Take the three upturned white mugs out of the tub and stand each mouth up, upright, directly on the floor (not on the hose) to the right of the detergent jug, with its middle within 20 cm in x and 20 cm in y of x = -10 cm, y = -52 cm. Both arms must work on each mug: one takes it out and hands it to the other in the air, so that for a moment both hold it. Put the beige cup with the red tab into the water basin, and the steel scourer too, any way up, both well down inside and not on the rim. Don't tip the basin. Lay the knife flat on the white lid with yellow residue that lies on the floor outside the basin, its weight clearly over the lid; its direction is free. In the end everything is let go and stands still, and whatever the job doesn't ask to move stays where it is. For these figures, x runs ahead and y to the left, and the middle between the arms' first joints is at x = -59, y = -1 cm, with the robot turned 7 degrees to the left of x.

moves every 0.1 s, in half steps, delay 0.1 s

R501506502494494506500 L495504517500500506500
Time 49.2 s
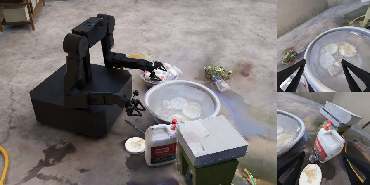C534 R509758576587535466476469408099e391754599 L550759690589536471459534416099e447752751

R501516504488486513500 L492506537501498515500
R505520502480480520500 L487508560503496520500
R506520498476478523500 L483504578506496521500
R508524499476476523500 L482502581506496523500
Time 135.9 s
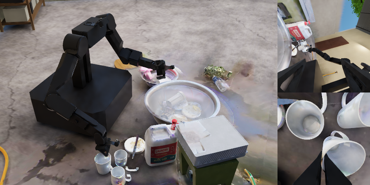C534 R452813538518597486476490403005e382720554 L537743673479482404482404521098e477742754

R502502495
R502502495
R502500495
R503500497
hold
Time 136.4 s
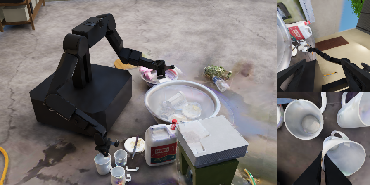C534 R452814537518597485476490403005e382720554 L537743673479482404482404521098e477742754

hold
hold
hold
R499500498498500501540
R499500498498500501540
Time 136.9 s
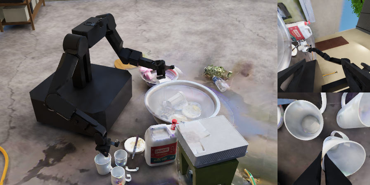C534 R453814537518597485476490403009e382720554 L537743673479482404482404521098e477742754

R501500502500500500532
R501500502500500500512
hold
hold
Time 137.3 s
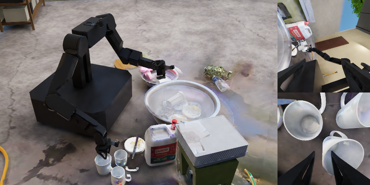C534 R453813537518597485476489404044e382720554 L537743673479482404482404521098e477742754

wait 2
R501478504
R501454502
R503422508
R495398498
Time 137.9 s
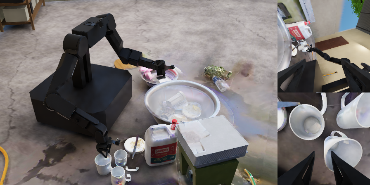C534 R453809538517597485475489404044e381718553 L537743673479482404482404521098e477742754

R493392509
R494394524
R491412529501494497500
R492426524502494499500
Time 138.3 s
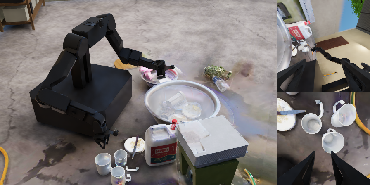C534 R451791539517597484474489404044e375708549 L537743673479482404482404521098e477742754

R496456512e483478495
R498480507e490492501
R496496501
R496500506
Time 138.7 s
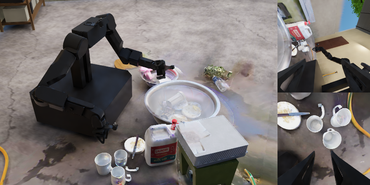C534 R451784541517597485475489404044e372703548 L537743673479482404482404521098e477742754

R496500506
R496500506
R497500503
hold
hold
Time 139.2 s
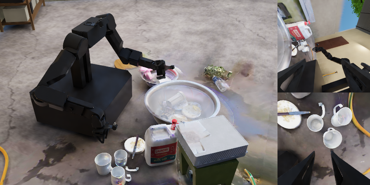C534 R450784541517597485476489404044e372703548 L537743673479482404482404521098e477742754

hold
hold
hold
hold
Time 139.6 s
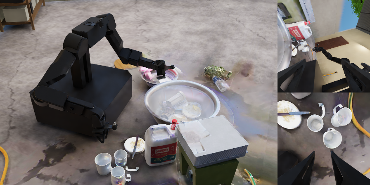C534 R450784541517597485476489404044e372703548 L537743673479482404482404521098e477742754

hold
hold
hold
hold
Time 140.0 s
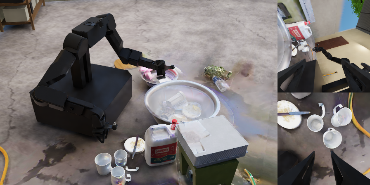C534 R450784541517597485476489404044e372703548 L537743673479482404482404521098e477742754

hold
hold
hold
hold
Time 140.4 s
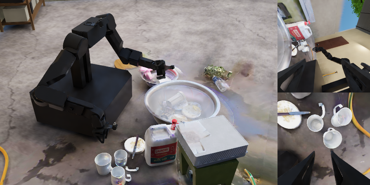C534 R450784541517597485476489404044e372703548 L537743673479482404482404521098e477742754

done
